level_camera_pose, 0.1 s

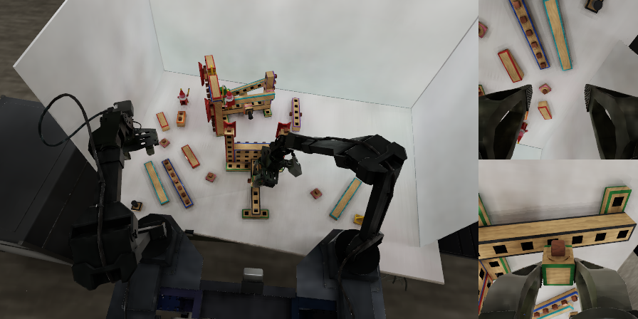R 64 910 439, -40 90 -16, -1 -18 -98, 31. L -296 740 443, -5 98 17, -97 -1 -23, 54. Camera 996, 1 87 50, 100 -1 0
R516728360460590484499482402031 L426685361495598517403499477054

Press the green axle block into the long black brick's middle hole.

R516729359460590484500482402000 L426686361496599516403499477054
